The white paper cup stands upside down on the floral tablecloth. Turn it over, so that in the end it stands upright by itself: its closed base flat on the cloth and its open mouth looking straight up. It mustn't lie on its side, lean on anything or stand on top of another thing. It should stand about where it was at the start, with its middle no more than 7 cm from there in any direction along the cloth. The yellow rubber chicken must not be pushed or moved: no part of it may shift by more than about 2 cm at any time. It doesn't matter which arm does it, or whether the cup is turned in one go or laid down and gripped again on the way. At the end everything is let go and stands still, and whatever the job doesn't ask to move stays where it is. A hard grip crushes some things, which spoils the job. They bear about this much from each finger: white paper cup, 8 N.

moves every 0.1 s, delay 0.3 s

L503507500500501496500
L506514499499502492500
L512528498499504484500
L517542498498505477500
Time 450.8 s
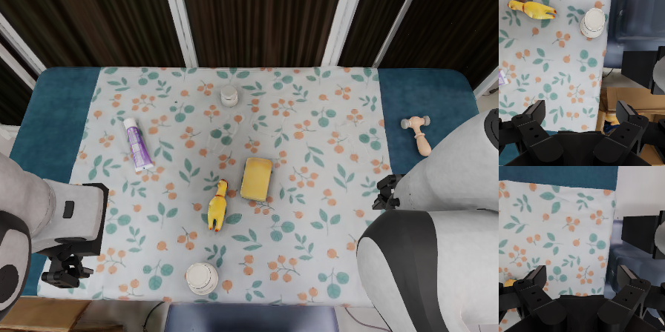C566 R559640283499600499504499400085e564554166 L435640279500600499505499400085e439555161

L515538498498504482500
L516542499497505481500
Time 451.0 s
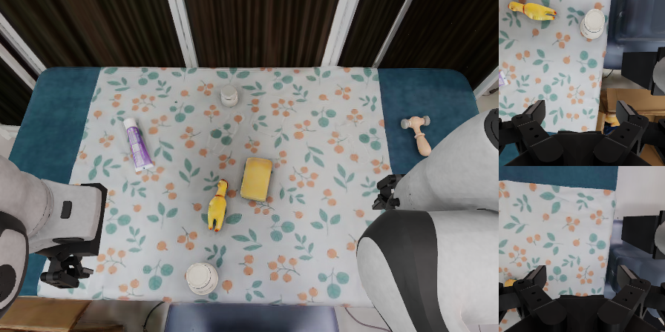C566 R559640283499600499504499400085e564554166 L435641279503600500504499400085e439555161

L520543500497505479500
L517534501498505483500
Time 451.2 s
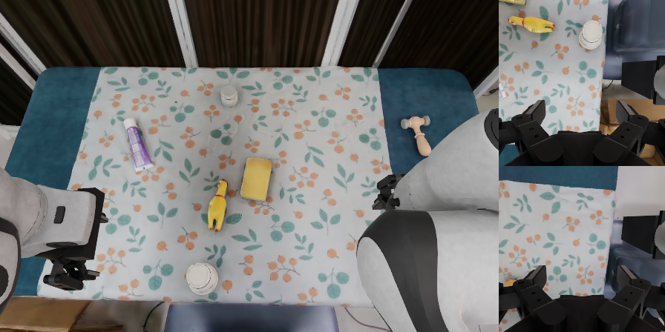C566 R559640283499600499504499400085e564554166 L437645279513599499502499400085e437555162

L516539500498505481500
L518542500498505479500
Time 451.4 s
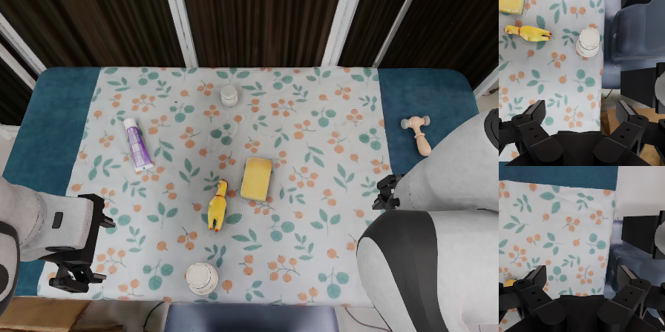C566 R559640283499600499504499400085e564554166 L439650278522597498500498400085e434554165

L515534500498504483500
L515539499497504482500
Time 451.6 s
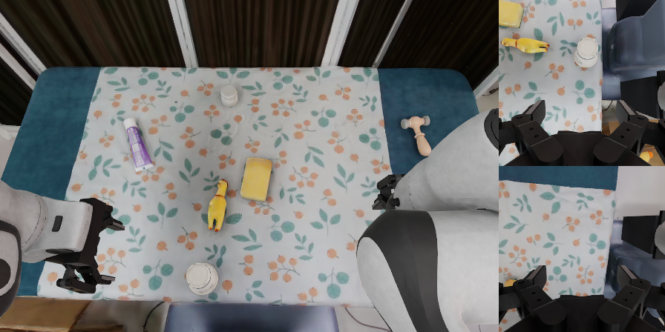C566 R559640283499600499504499400085e564554166 L441655278531595497497497400085e432552168

L518542500497505480500
L514534501498504484500
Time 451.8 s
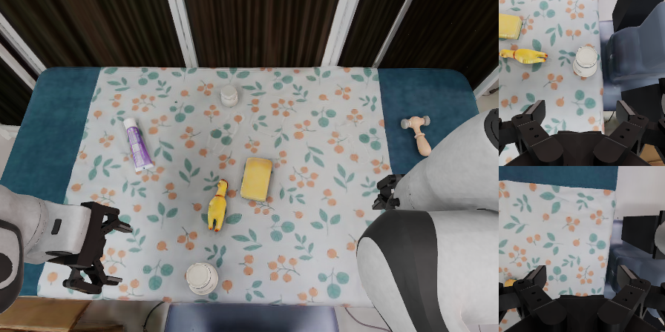C566 R559640283499600499504499400085e564554166 L443659278541591495494497400085e430551172

L514540500498504483500
L516543500497505481500
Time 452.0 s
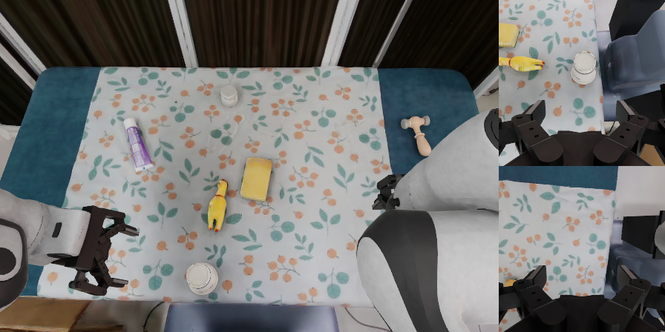C566 R559640283499600499504499400085e564554166 L445663277549587494492497400085e428550177

L512534501498504485500
L511536501497505485500
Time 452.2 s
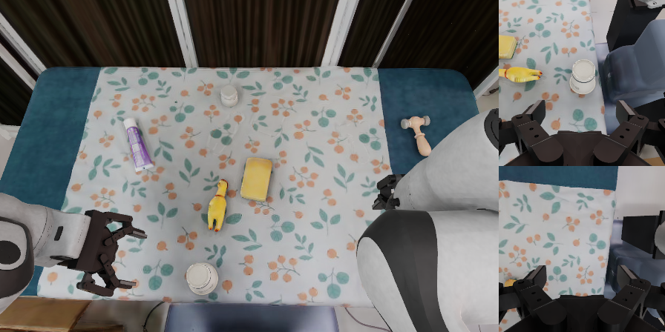C566 R559640283499600499504499400085e564554166 L448668276557582492490497401085e427548184

L511533502497505485500
L512531503497505484500
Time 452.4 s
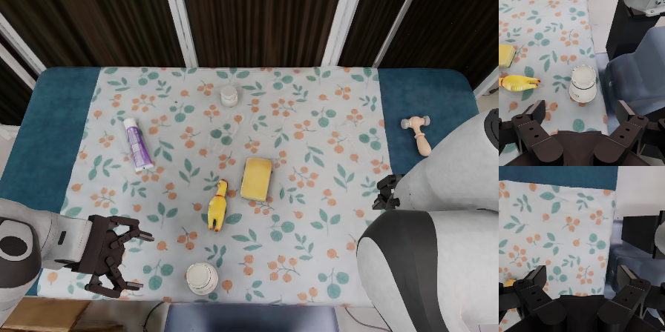C566 R559640283499600499504499400085e564554166 L451673276565576491488499401085e426548191

L507526503497504489500
L505525503497504491500
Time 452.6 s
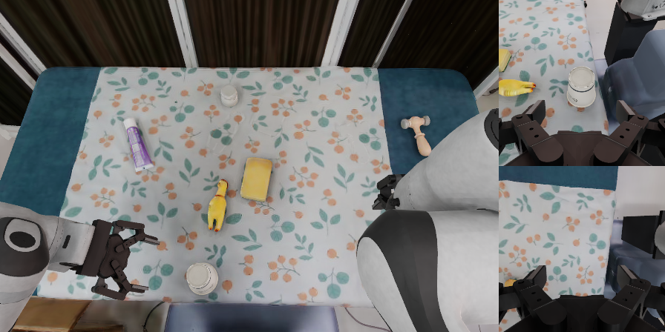C566 R559640283499600499504499400085e564554166 L452676275569572490487499401085e427547198

L506521504498503492500
L507518503499503491500
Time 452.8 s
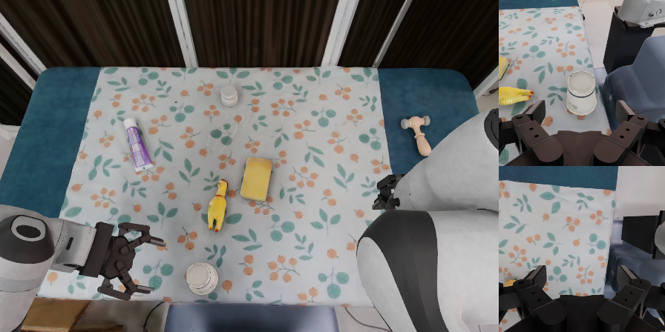C566 R559640283499600499504499400085e564554166 L454680275575565488485500401085e429548208

L507516502499502492500
L506515502499502493500
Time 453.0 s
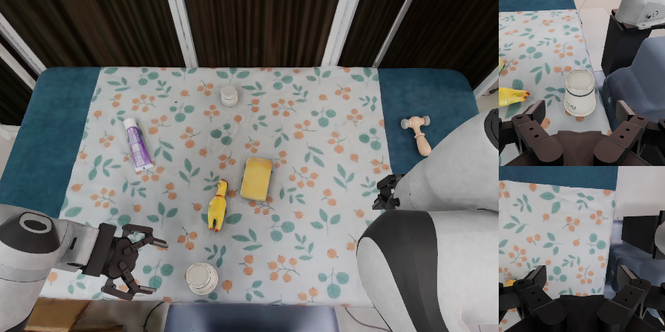C566 R559640283499600499504499400085e564554166 L455684275577562486483499401085e431549216

L505515502499502493500
L506514503499502493500
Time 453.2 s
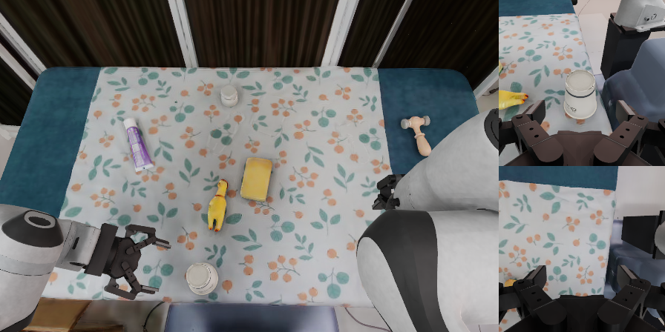C566 R559640283499600499504499400085e564554166 L456685275580559485482499402085e432550221

L506515503499502493500
L504513503499501494500
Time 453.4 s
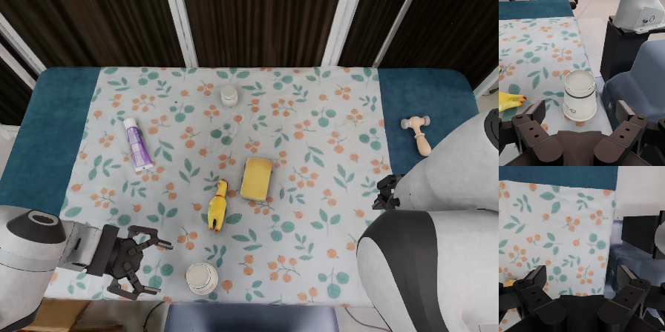C566 R559640283499600499504499400085e564554166 L457686275581557484481499402085e433551224

L503511502499501496500
L502508502499500497500
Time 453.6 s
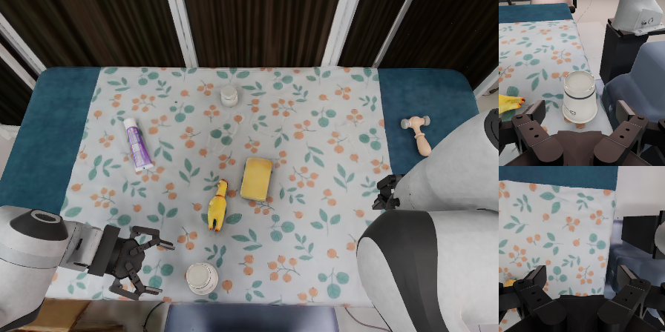C566 R559640283499600499504499400085e564554166 L458688274583554483480500402085e434552228

L501505503
L502504503
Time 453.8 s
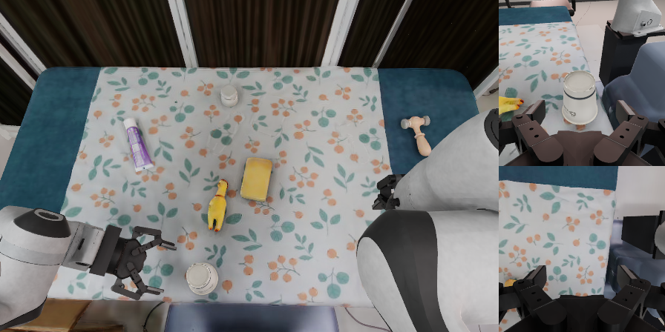C566 R559640283499600499504499400085e564554166 L458689274583552482479500402085e435553231

L502504503
L501504502
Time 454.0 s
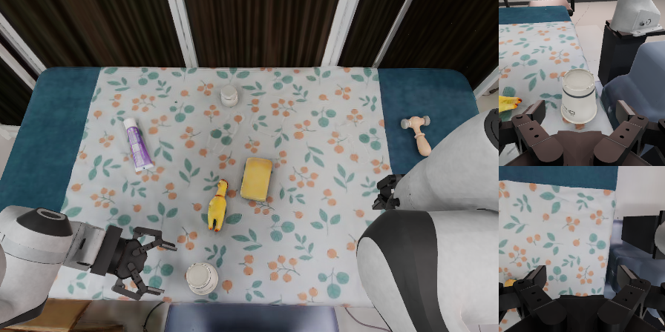C566 R559640283499600499504499400085e564554166 L458690274583552481479499402085e436554232

L500504501
L499503501
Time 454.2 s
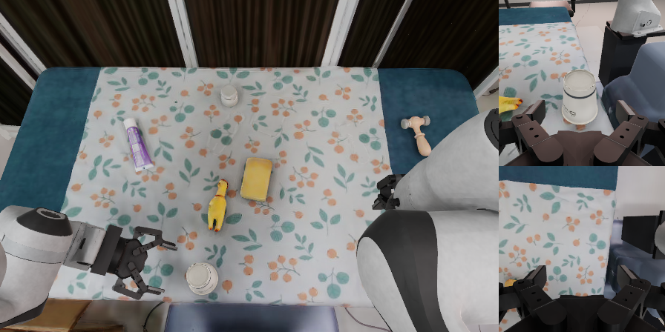C566 R559640283499600499504499400085e564554166 L458690275584552482479499402085e436554232

hold
hold
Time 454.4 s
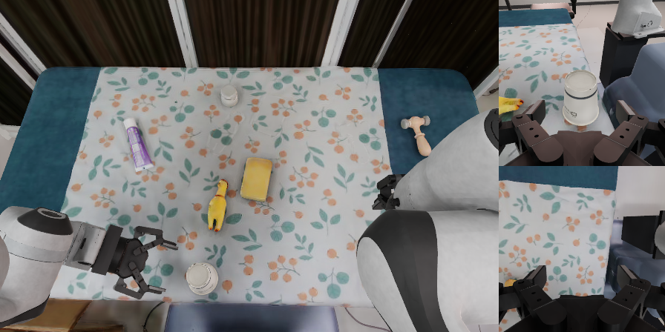C566 R559640283499600499504499400085e564554166 L459690275584550482479500402085e436555234

hold
hold
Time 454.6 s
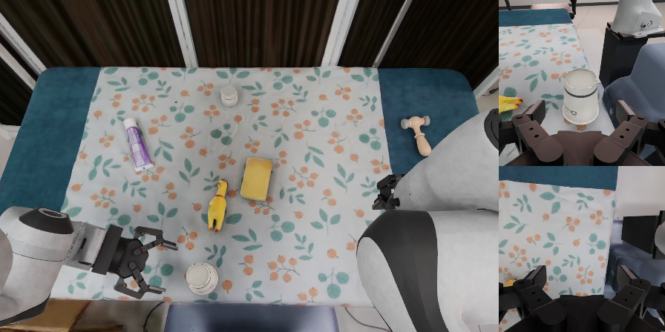C566 R559640283499600499504499400085e564554166 L458691275585550482479499402085e436555235

hold
hold
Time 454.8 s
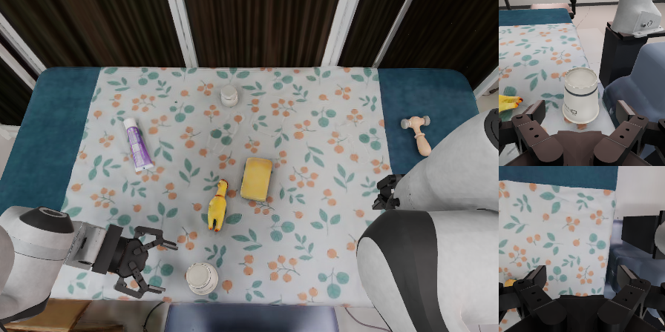C566 R559640283499600499504499400085e564554166 L458691275585550481479499402085e436556236

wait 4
L506502498
L512505497
L522513495
L530520491
L534527488
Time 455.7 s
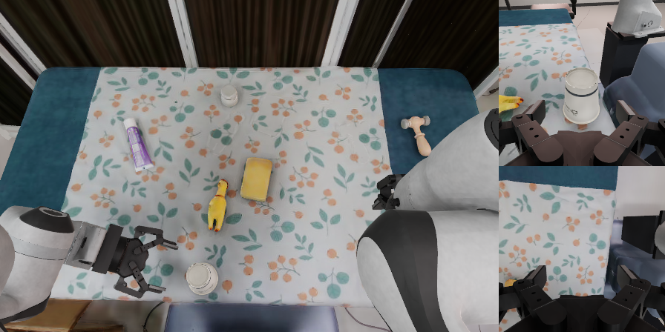C566 R559640283499600499504499400085e564554166 L459691275585550482479499402085e436556236

L532531486500501503500
L525529486499502503500
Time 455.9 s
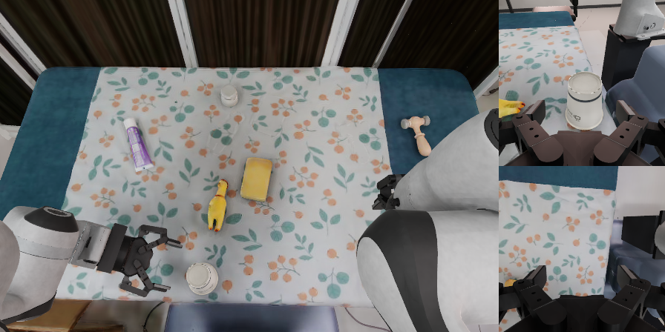C566 R559640283499600499504499400085e564554166 L462691276586549483480500402085e437556236

L519526488499502503487
L514523490499502503487
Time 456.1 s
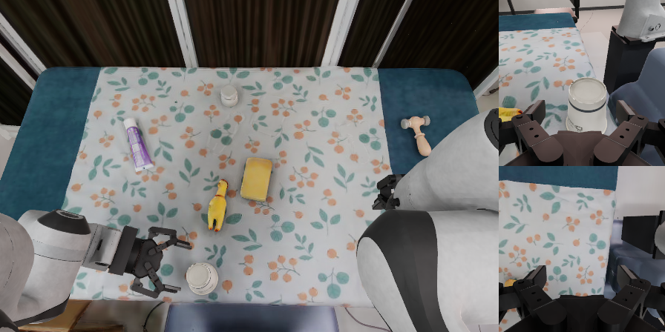C566 R559640283499600499504499400085e564554166 L468693275586548484481501402085e439556237

L509519493500501504488
L506518494500501504490
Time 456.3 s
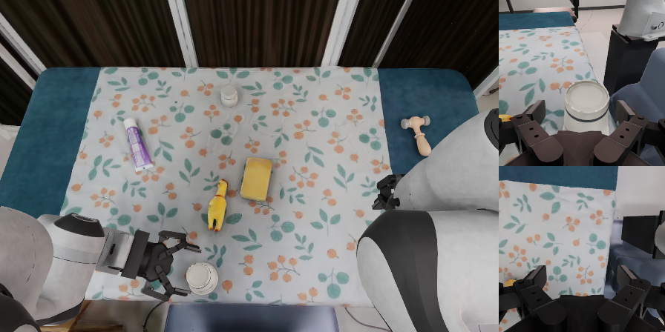C566 R559640283499600499504499400085e564554166 L472696274586548483480501402085e441557239

L504517494500501503491
L502518494500501503491
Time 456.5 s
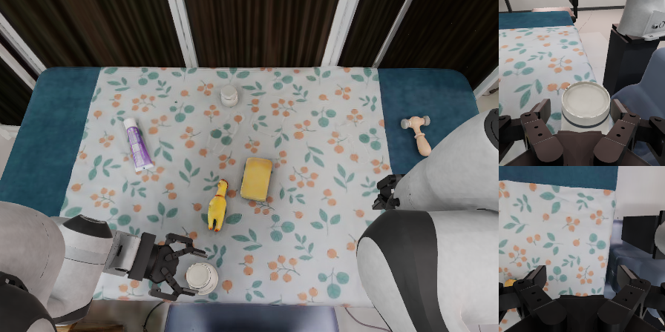C566 R559640283499600499504499400085e564554166 L475698273586547483480500402072e442558240

L500520494500501503500
L499519494500501503500
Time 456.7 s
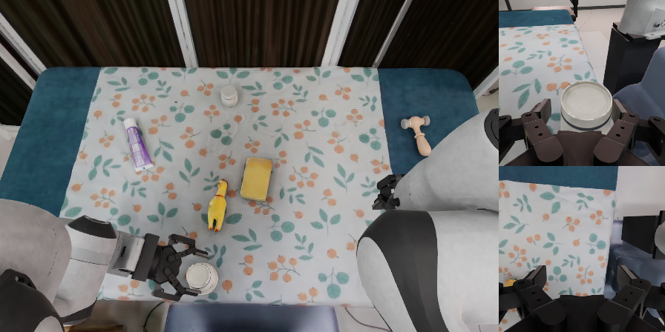C566 R559640283499600499504499400085e564554166 L476699273586548483480500402067e443559241

L499519495500502504500
L498519496499502504500
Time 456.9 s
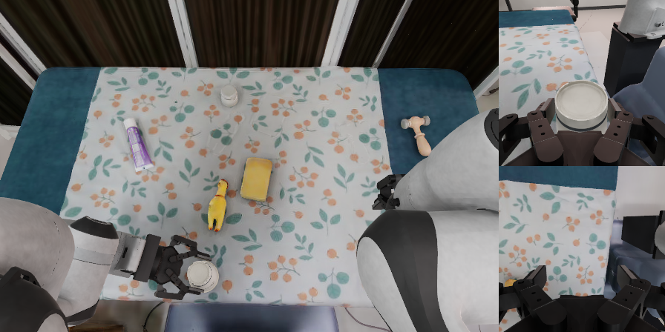C566 R559640283499600499504499400085e564554166 L476700273586548483480501402063e443559242

L499518498500502503500
L499518499500501503500
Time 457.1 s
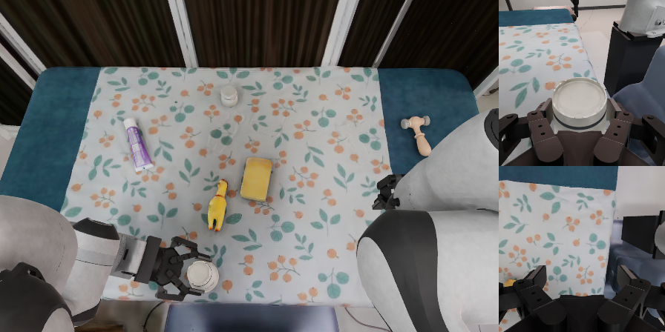C566 R559640283499600499504499400085e564554166 L476701272586548483480501402063e443560243

L499516499500501503500
L498515499499501503500
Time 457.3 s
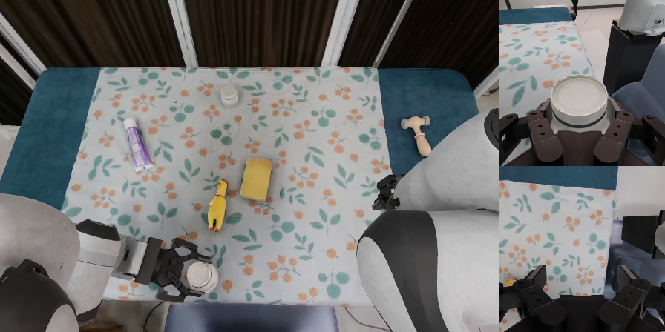C566 R559640283499600499504499400085e564554166 L476702272586548483480500402063e444561244

L498513499500502503500
L498512500500502503500
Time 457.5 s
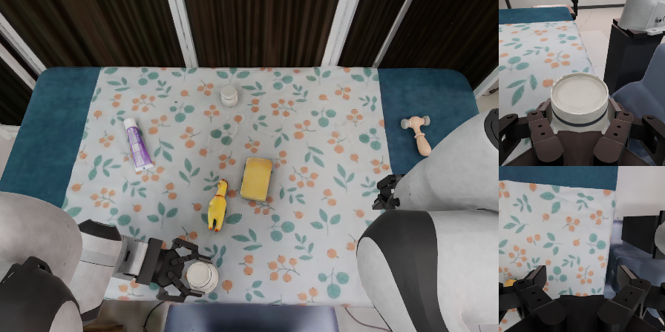C566 R559640283499600499504499400085e564554166 L476703272586548483480501402063e444561244

L498511500500502503500
L498511499500501503500
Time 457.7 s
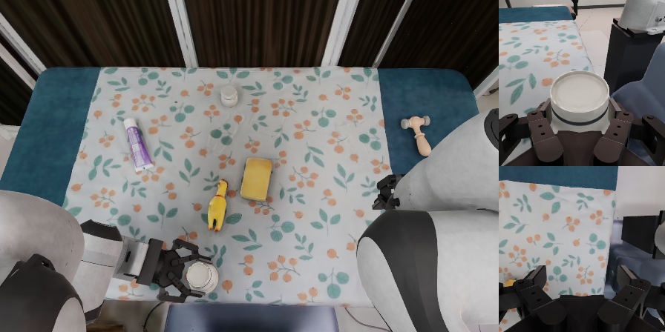C566 R559640283499600499504499400085e564554166 L476704271586548483480500402063e444561245

L498510499
L499508499
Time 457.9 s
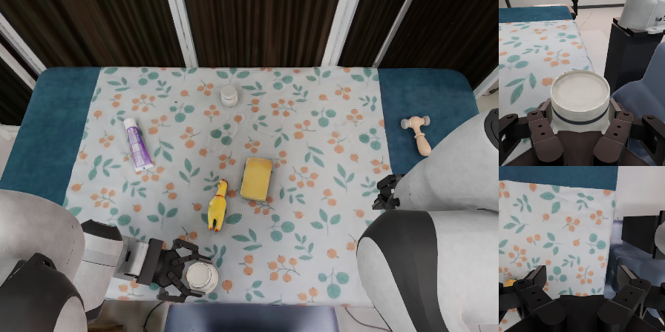C566 R559640283499600499504499400085e564554166 L476704272586548483480500402063e444562245

L499508499
L499507499
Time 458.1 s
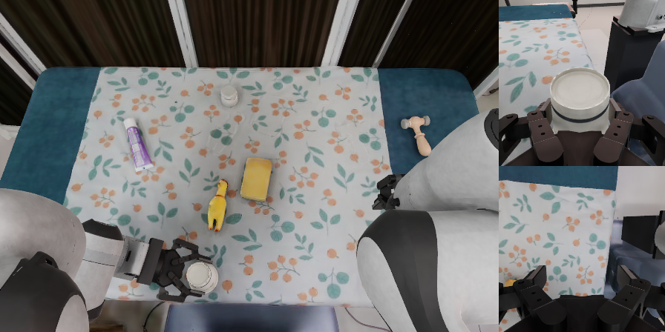C566 R559640283499600499504499400085e564554166 L476704272586549483480500402063e444562246

L499507499
L498506499
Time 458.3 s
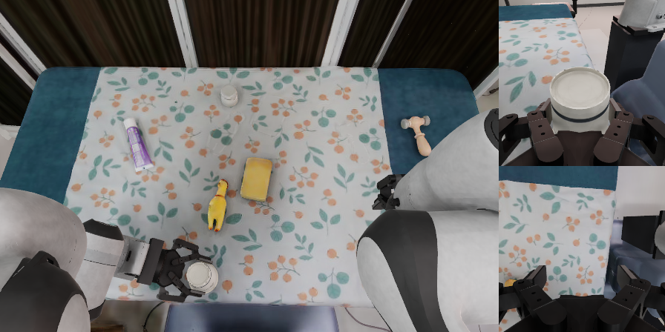C566 R559640283499600499504499400085e564554166 L476705272586549483480500402063e445562246

L498506499
L498505499
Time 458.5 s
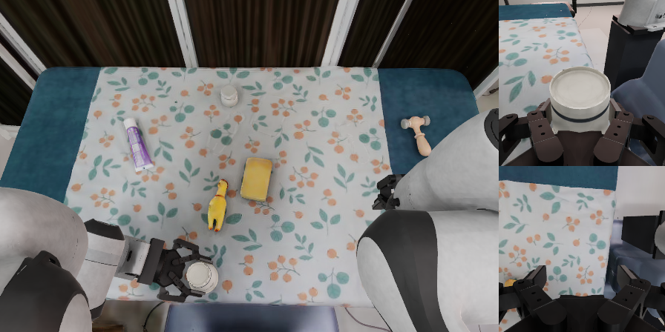C566 R559640283499600499504499400085e564554166 L476705272585549482480500402063e445562246

L498505499
L498505499
L498505499
L498505499
L498504499
L498504499
L498504499
L498504499
L498504499
L499499500
L500493500
L500484500500500504500
L500475501501500506500
L499471501501500511500
L498467500502500515500
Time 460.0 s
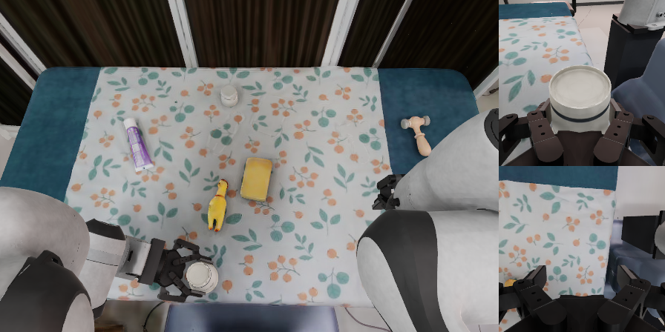C566 R559640283499600499504499400085e564554166 L476706272585549482479500402063e445562246

L498463496503499518500
L499460493504499521500
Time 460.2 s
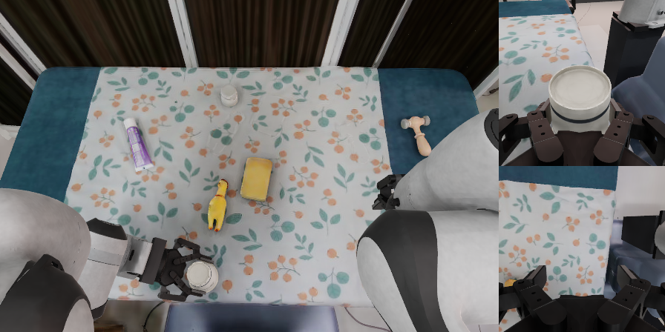C566 R559640283499600499504499400085e564554166 L476706273583552482479500402063e446561244

L499462490505499522500
L500465489505498522500
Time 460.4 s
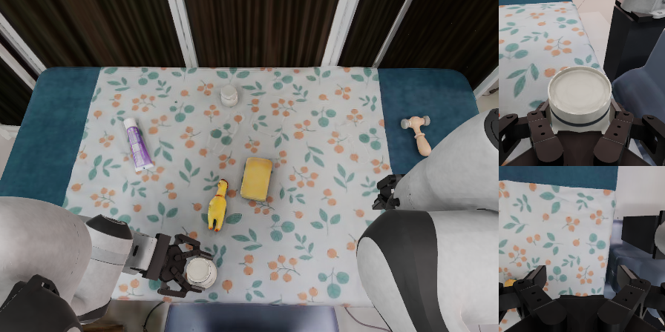C566 R559640283499600499504499400085e564554166 L476705275578561483478500402063e446558240

L500471488506498522500
L498476488505498522500
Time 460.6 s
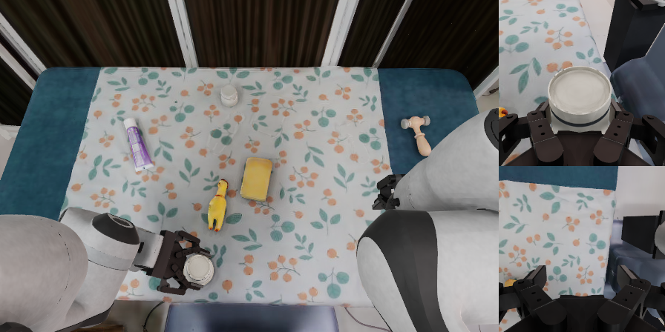C566 R559640283499600499504499400085e564554166 L475704276572568483478499402063e445555234

L497482489505498523500
L496485491506498523500
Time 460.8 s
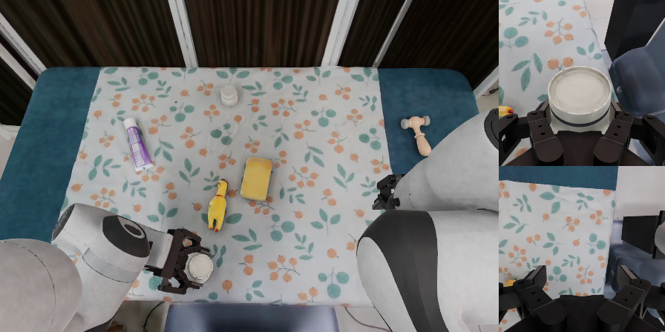C566 R559640283499600499504499400085e564554166 L475700276559579486478500402063e443551223

L496488492506498523500
L495490492507498523500
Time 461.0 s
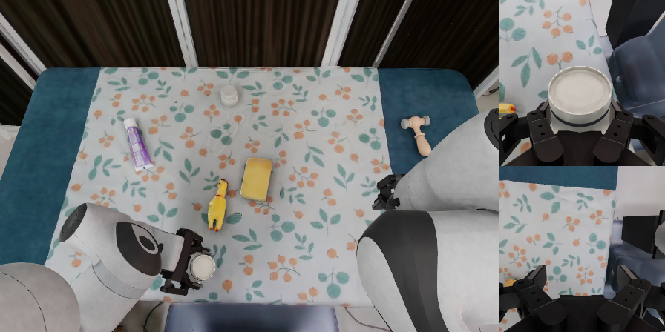C566 R559640283499600499504499400085e564554166 L474699276551585488478500402063e442549218

L494492493507498523500
L491493494507497523500
